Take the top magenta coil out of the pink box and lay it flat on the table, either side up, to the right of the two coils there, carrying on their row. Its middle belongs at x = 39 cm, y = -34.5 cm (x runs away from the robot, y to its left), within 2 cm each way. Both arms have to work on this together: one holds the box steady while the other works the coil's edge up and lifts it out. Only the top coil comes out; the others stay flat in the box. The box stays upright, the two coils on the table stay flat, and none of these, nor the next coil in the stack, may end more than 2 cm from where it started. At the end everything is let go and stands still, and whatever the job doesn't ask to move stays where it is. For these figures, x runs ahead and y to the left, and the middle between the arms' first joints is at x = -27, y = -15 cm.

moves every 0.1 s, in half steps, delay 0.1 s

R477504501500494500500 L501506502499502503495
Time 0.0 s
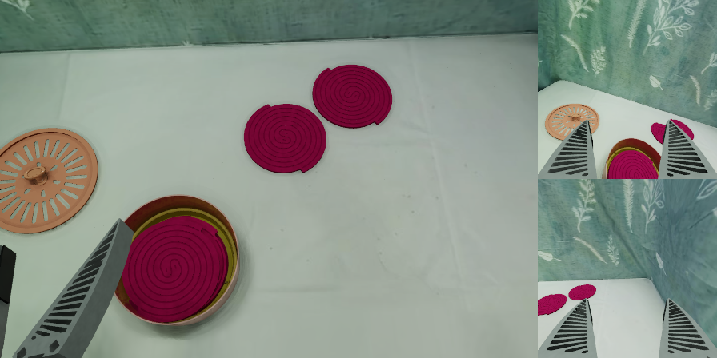C566 R584592269504533594600500496118e557553106 L454594271503535594594467509119e464553107

R454510502497486499495 L499510504497504505495
R411520503497472497484 L498522507494506508486e442518508
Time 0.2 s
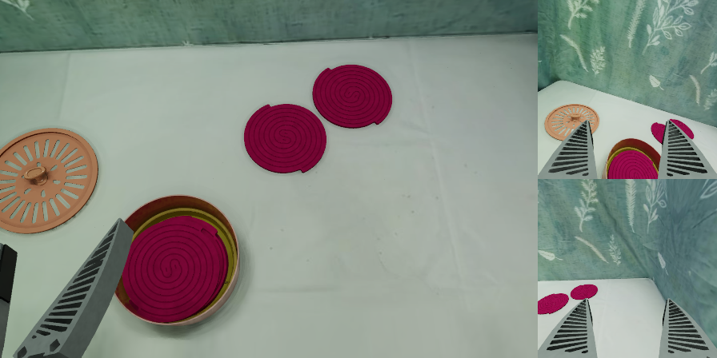C566 R581592269501534594600500499118e558553106 L454594271504536593594468508116e463553107

R378528505495462497486 L499528509493508511489e424524511
R363532505495458497485 L506532511492512513484
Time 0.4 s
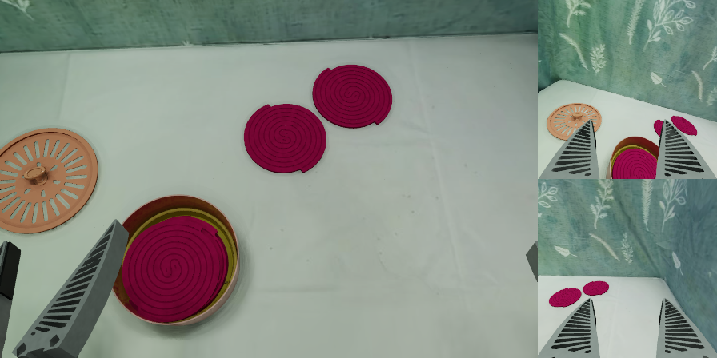C566 R568595269488535593599499513102e564555106 L453597272504538592596473507102e457556108

R363530505495458497490 L504532513491512511490
R364530507495458497483 L502530514493510511484
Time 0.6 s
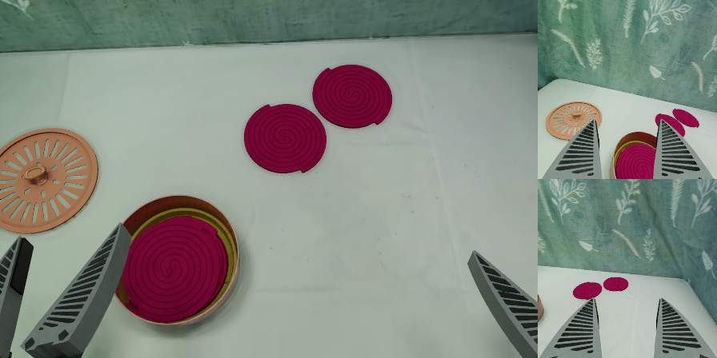C566 R558597269479537590597499524095e568558107 L454600272506541591597476505095e453558109

R366528509497458497489 L502530514493510511489e445524526
R368528508496458495483 L497532511492510513483e443522526
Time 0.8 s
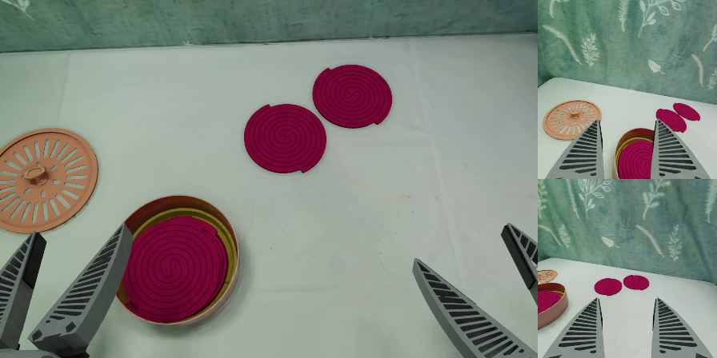C566 R544601270466539586593499538083e574564112 L454603273508543590598479502083e449561112

R368528508496458495490 L502532512492512513490
R369526510498458494484 L500530513493510513484
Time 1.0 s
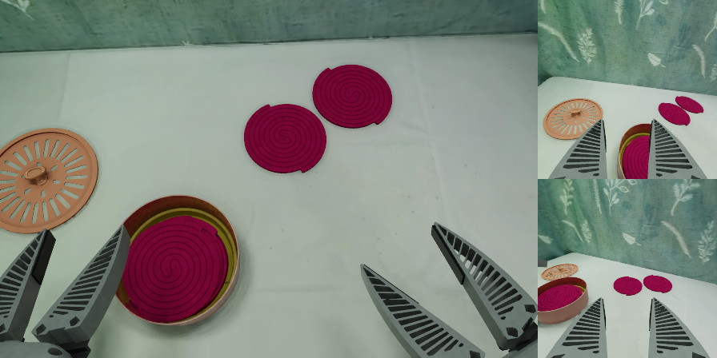C566 R530604270454541579586499551072e580572119 L454606274509547588599484499072e443563115

R372526513499460496490 L498530513493510513490
R375526514499460496483 L495532512492510513483
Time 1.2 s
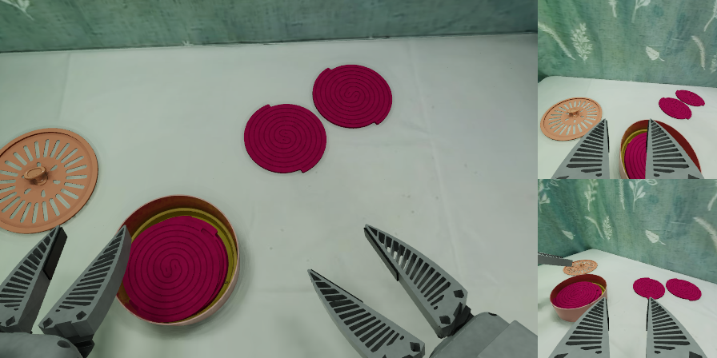C566 R516607269443542571578500563061e584579129 L454609275510549587599487496061e440565117

R373526515498460494489 L495532512492510513490
R383522516498462494485 L498528513493510513485
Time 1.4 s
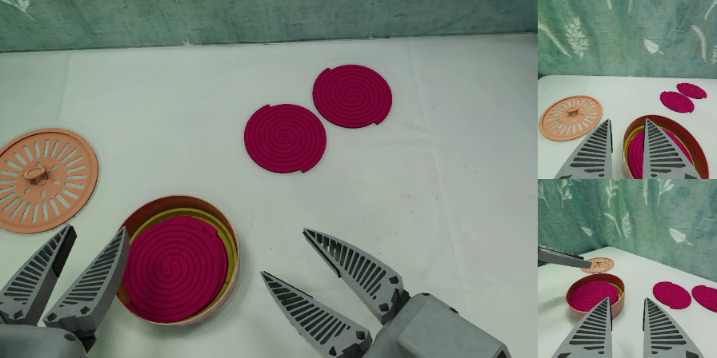C566 R498611269432544558565500576046e586588144 L454613277511553584599492492046e435568121

R395518521499466496492 L497526511493508513492
R414514519499472498490 L499522509495506510490
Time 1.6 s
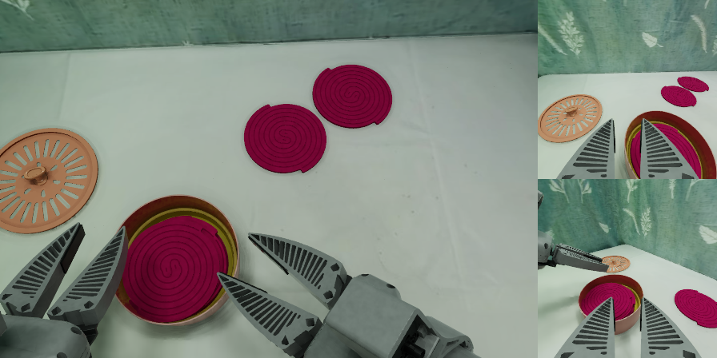C566 R490613270427545551557500582040e587591153 L453615277511554583599495490040e433569124

R432510517501478497495 L498518507496506508495
R456506512501486497494 L497512505497504505495e476502516
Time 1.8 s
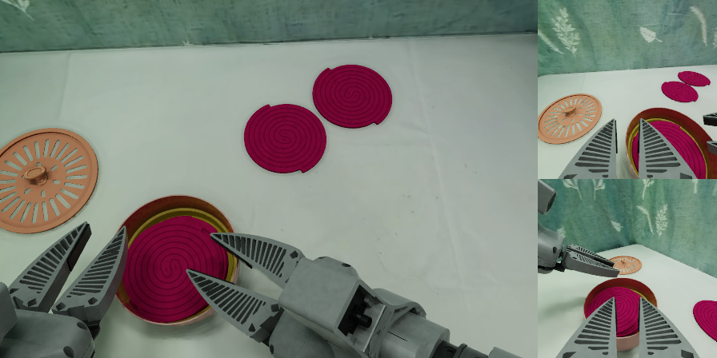C566 R482615271423546544549500587035e586594163 L454617278511556582599498488034e431570126

R471502509499492498500 L497508503
R487500504 L499504503
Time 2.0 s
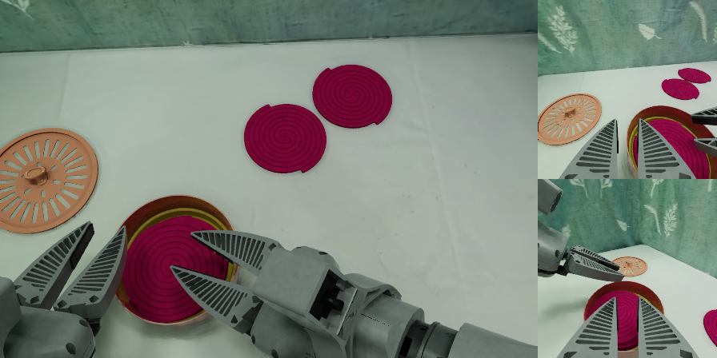C566 R478615272421547540546500589032e585595168 L453618279512557581599499486032e429570127

R494500502
hold
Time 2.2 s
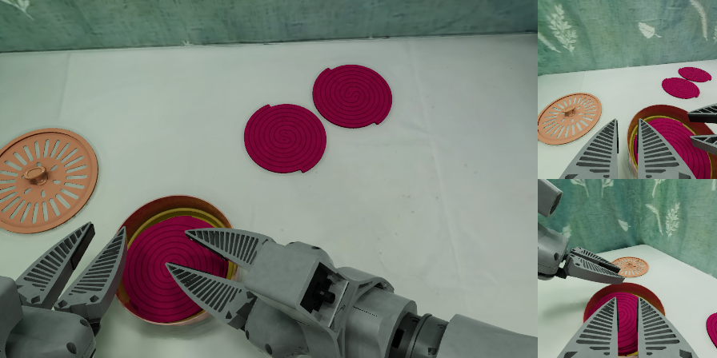C566 R477615272421547540545500589031e585595170 L453618279512557581599500486032e428570128

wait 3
R491510497499496496500 L499510498499500503494
R481520493496494493500 L498518494499502503494
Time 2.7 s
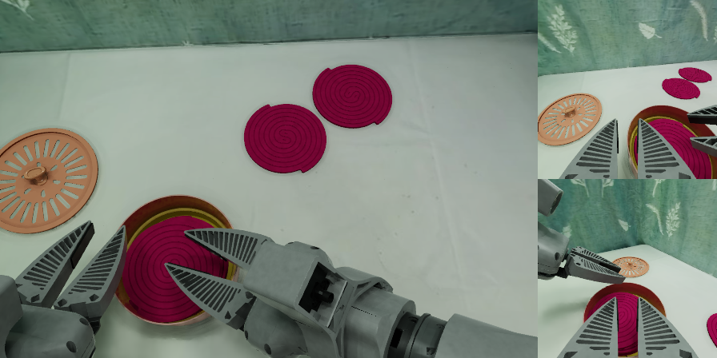C566 R475616271421548538544500590031e584595171 L453619279511557581599500486029e428570128

R480524496497494490500 L497522497499502503491
R481520500497494490500 L499520496498500501494
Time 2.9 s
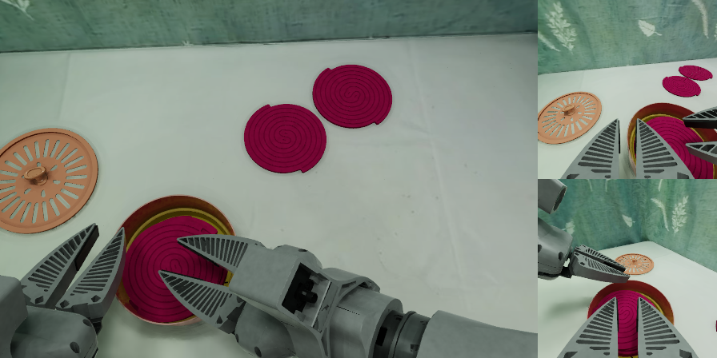C566 R474618270421550536542501591031e584595173 L453621279511558581599500486024e427570128

R488512502498498492500 L501512497
R493510504498498494500 L498512501500500500494
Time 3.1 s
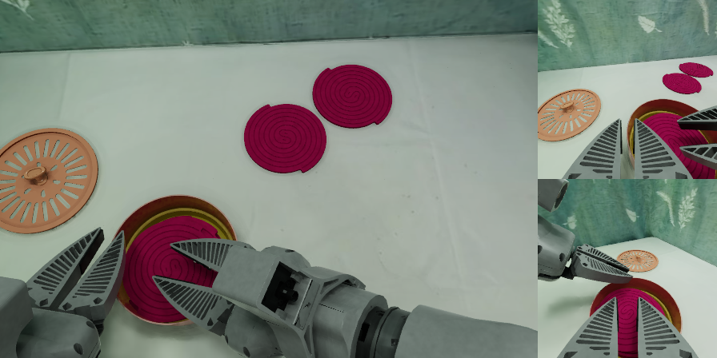C566 R472620270422553534540501592031e583596176 L453622278512558580599500486020e427570128

R492512502498498494500 L496514501501500502494
R492512502 L499512498
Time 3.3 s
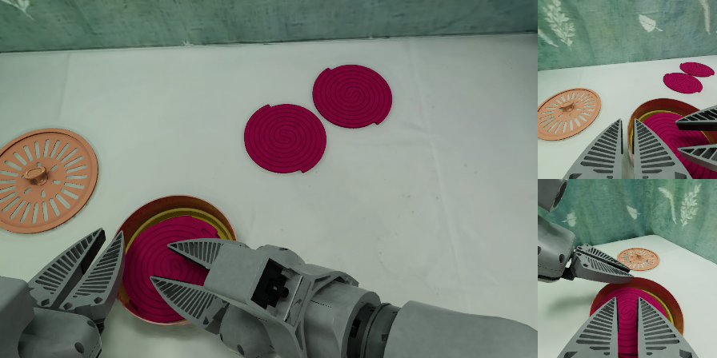C566 R471622269423555532539501592031e582596178 L453624278511558580599500486013e427570128

R495510504499500496500 L501506497500500500486
R499510504 L497502499500500500486
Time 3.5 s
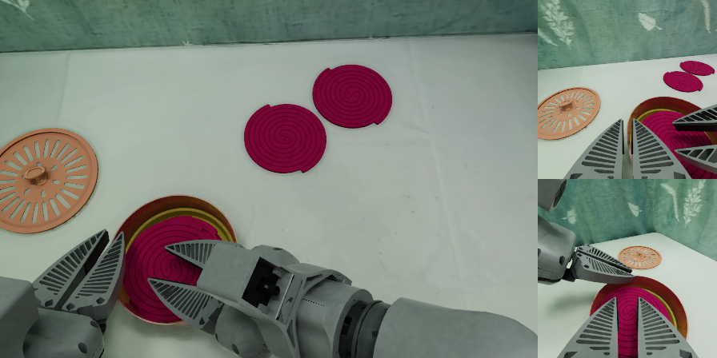C566 R470623269423556532539501592031e581596179 L453624278512558580599500486008e427570128

R500508506
R499510504501500496500
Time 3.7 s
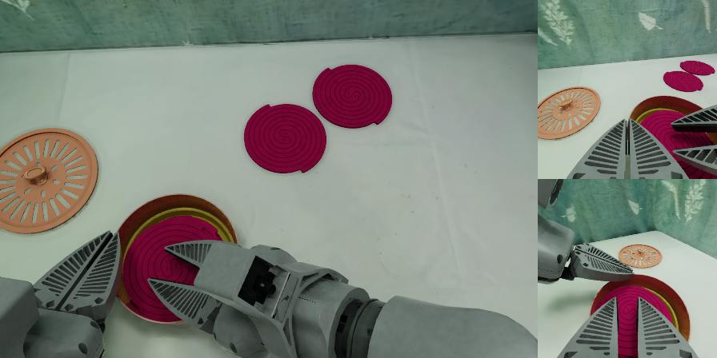C566 R470624269424557531539501592031e581596180 L453625278511558580599500486003e427570128

R497510505
R500508506
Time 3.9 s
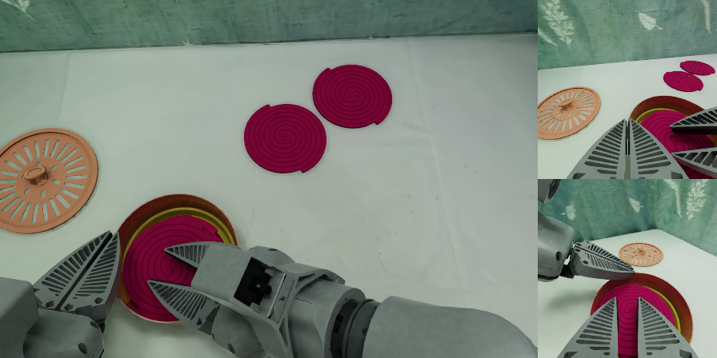C566 R469625269425558531539500592031e581596181 L453625278512558581599500486003e427570128

R502504506
R499498504
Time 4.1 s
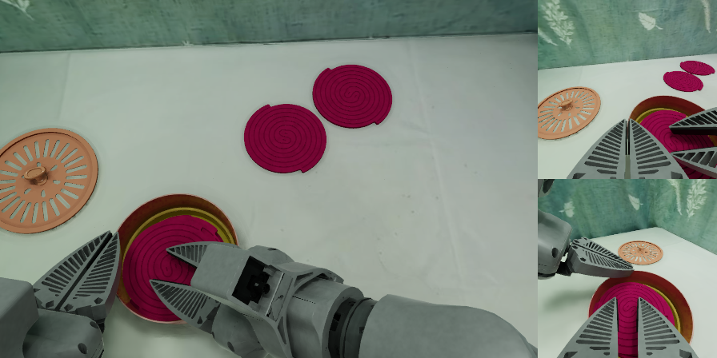C566 R470626269425558531539501592031e581596181 L453625278512558581599500486003e427570128

R499496504
R499496504
R499496504
R499498504
R501498502
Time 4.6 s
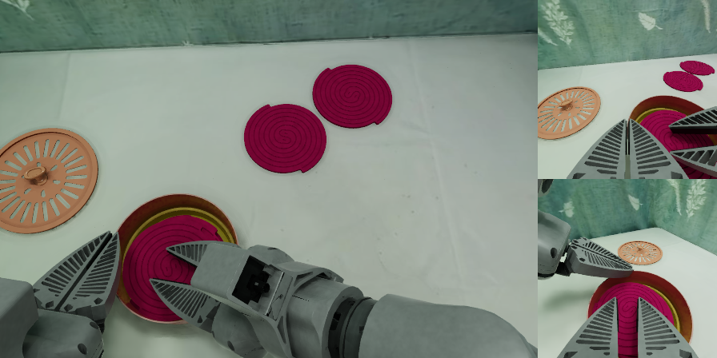C566 R470626270425558531539500592031e581596181 L453625278512558580599500486003e427570128

hold
hold
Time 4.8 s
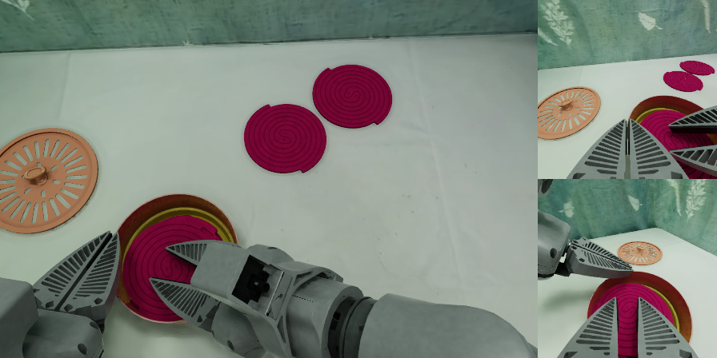C566 R470626270425558532539500592031e581596181 L453625278512558580599500486003e427570128

R500504500499502498500
R500510500
R499512498
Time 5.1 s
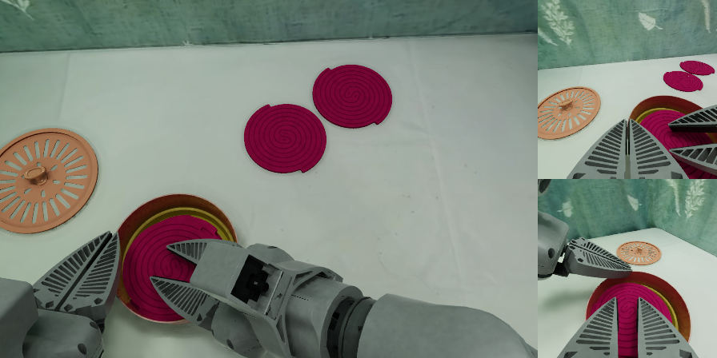C566 R470626270425558532539500592031e580596181 L453625278512558581599500486003e427570128

R501514497
R501510497
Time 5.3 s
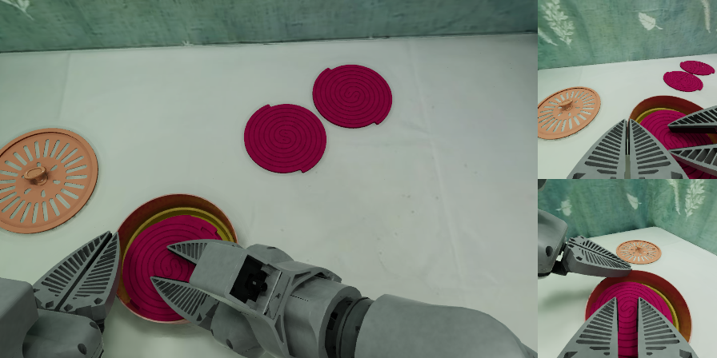C566 R470626271426558532540500592031e580596181 L453625278512558581599500486003e427570128

R501510496
R501510497
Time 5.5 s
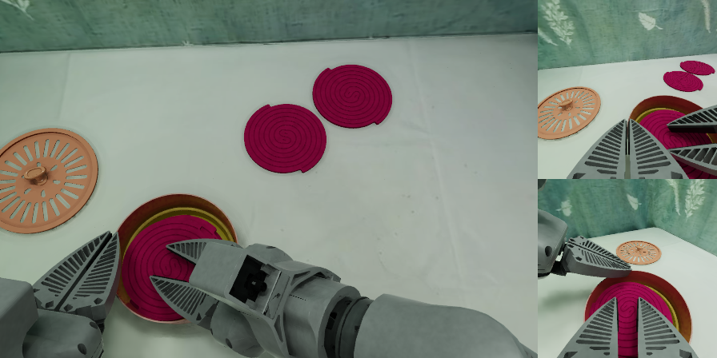C566 R469627271425558533540499592031e580596181 L453625278512558581599500486003e427570128

R501508502
R500508506
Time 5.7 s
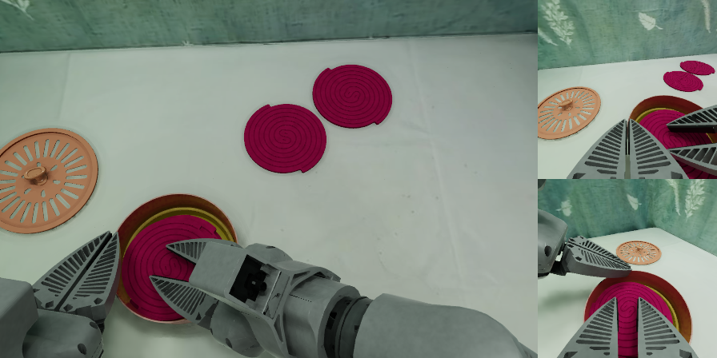C566 R469627271425558533540499592031e580596181 L453625278512558581599500486003e427570128

R499508509
R500506506
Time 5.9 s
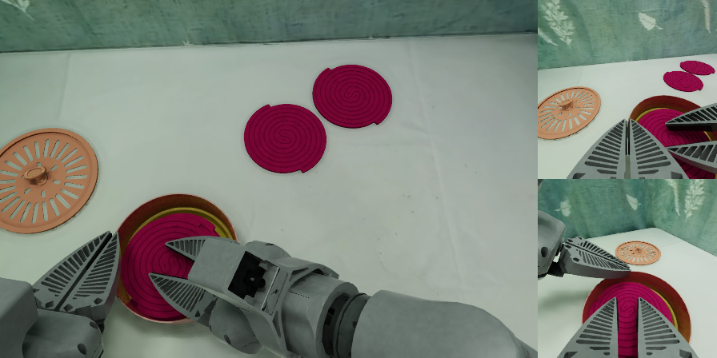C566 R469627272425558533540499592031e580596182 L453625278512558581599500486003e427570128

R500504506
R500506506
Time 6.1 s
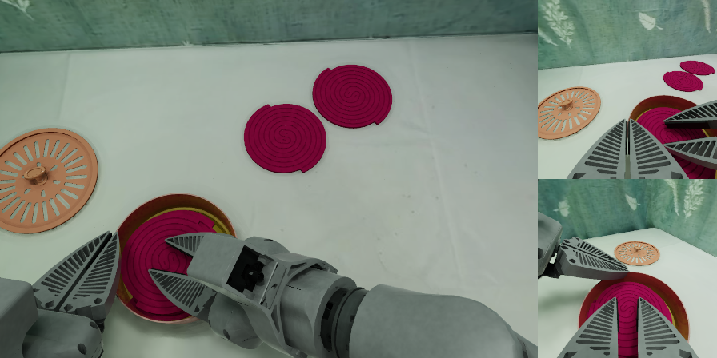C566 R469627273425558533540499592031e579596182 L453625278512558581599500486003e427570128

R499506504
R499506503
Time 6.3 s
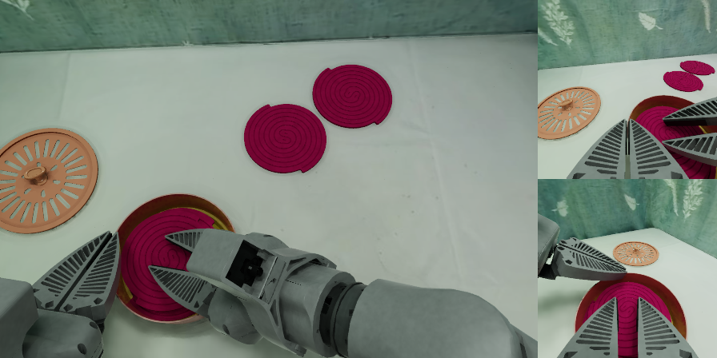C566 R469627274426558533540499592031e579596183 L453625278512558581599500486003e427570128

R499506503
R500506500
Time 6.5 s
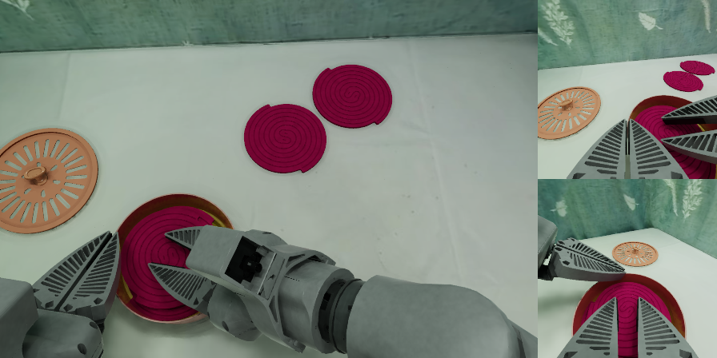C566 R468627275426558533540499592031e579596184 L453625278512558581599500486003e427570128

R501506497
R501506496
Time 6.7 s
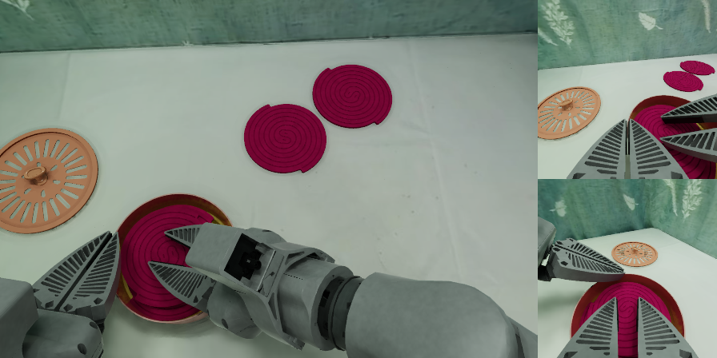C566 R468627275426558533540499592031e578596184 L453625278512558581599500486003e427570128

R501506496
R500500500500500500500
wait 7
R500496500
R500492500498500501500
R499490498
R503492497498500501527
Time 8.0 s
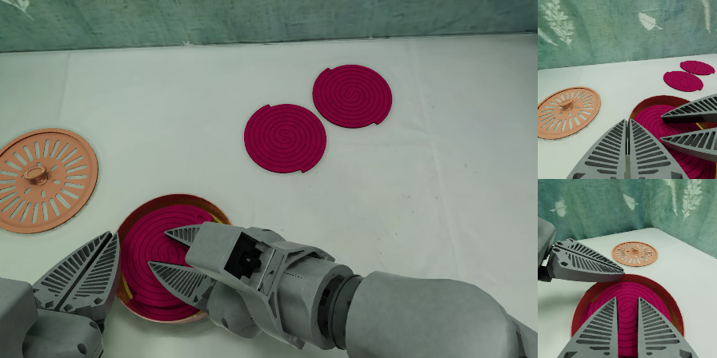C566 R468626275426559532540500592031e578596184 L453625278512558581599500486003e427570128

R508494498500500500527
R511498494500500500540
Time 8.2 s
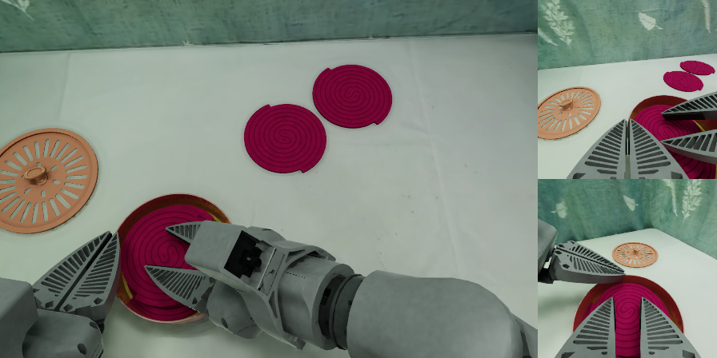C566 R469625275426558532540500592048e578596185 L453625278512558581599500486003e427570128

R512500492498500501531
R508502491498500501519
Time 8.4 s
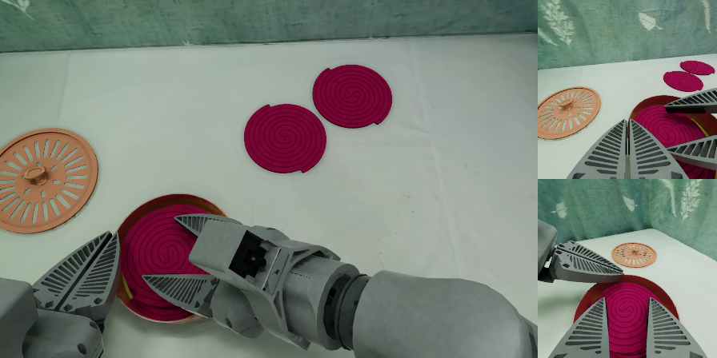C566 R470625275426558533540499592073e579596184 L453625278512558581599500486003e427570128

R506504494498500501530
R508504493500500500526
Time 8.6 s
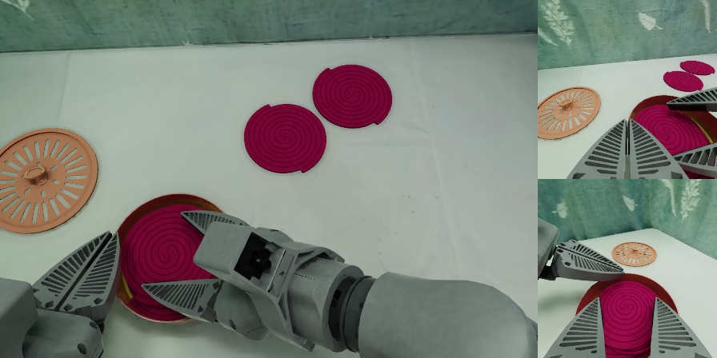C566 R470625274426558532540500592089e580596184 L453625278512558581599500486003e427570128

R506506494500500500515
R501506496
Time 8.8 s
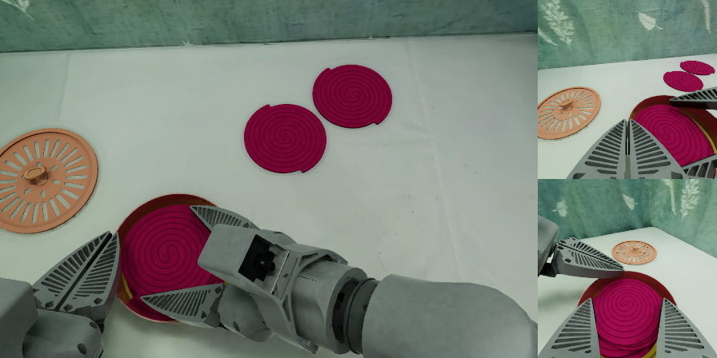C566 R471626274426559532540500592107e580596183 L453625278512558581599500486003e427570128

R499508498
R500510500
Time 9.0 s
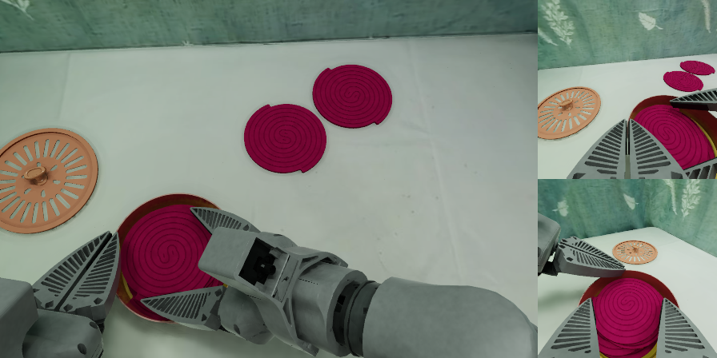C566 R471626273426559532540500592107e581596183 L453625278512558581599500486003e427570128

R502510499
R502508499
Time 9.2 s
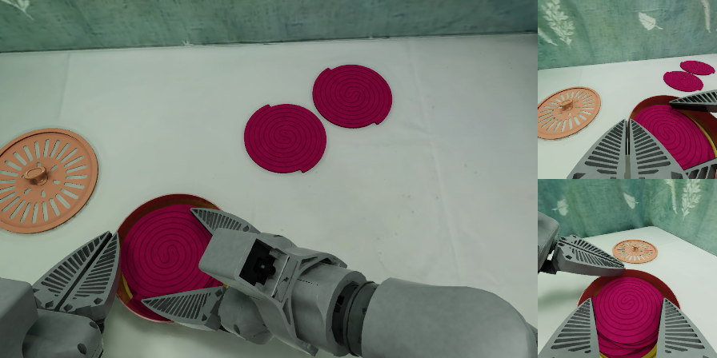C566 R471627273426559532540500592107e581596182 L453625278512558581599500486003e427570128

R500504500
hold
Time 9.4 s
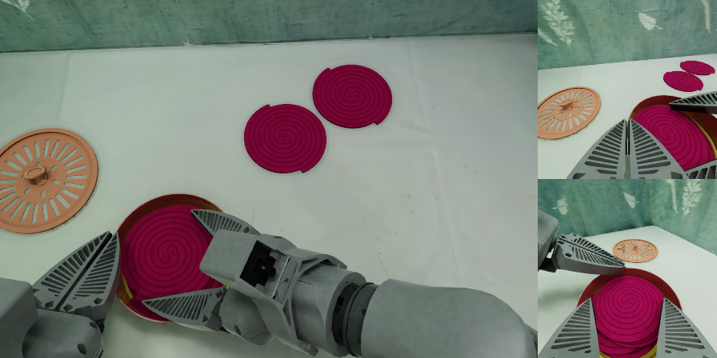C566 R471628273426559532540500592107e581596182 L453625278512558581599500486003e427570128

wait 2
R500500500500500500495
R500500500500500500495
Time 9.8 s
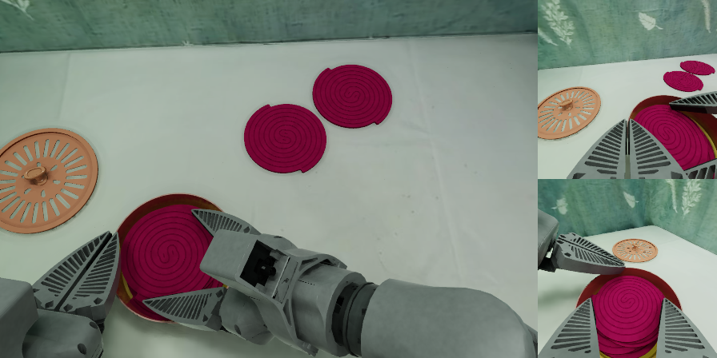C566 R471628273426559532540500592107e581596182 L453625278512558581599500486003e427570128

R500500500500500500494
R500500500500500500494
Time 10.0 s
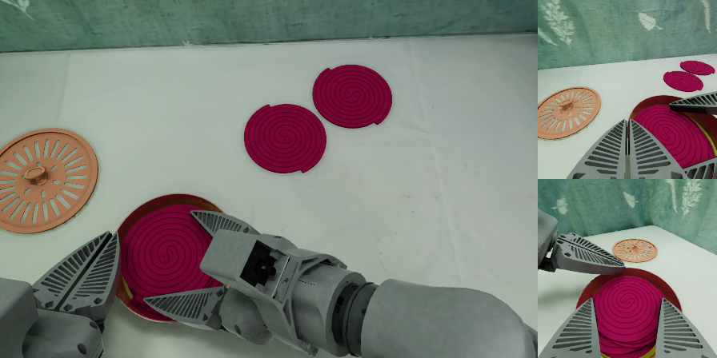C566 R471628273426559532540500592103e581596182 L453625278512558581599500486003e427570128

R500500500500500500495
R500500500500500500495
